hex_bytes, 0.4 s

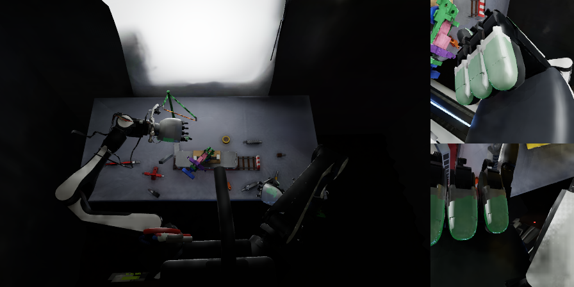R 300 1183 373, 9 97 24, 94 0 -34, 61, tips 28 110 71, 33 25 80, 15 70 -3, 30 67 -19, 44 66 -31. L -142 972 534, 14 93 34, 99 -13 -5, 84, tips 3 -131 86, 3 -22 91, 16 -80 19, 36 -79 13, 54 -79 7. Camera 1203, 2 89 46, 100 -2 0

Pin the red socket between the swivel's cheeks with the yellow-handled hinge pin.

7E87FD862800800800661800800800800800800800800800800800800800800800800800800800800800166800800800800800800800800800800800800800800800
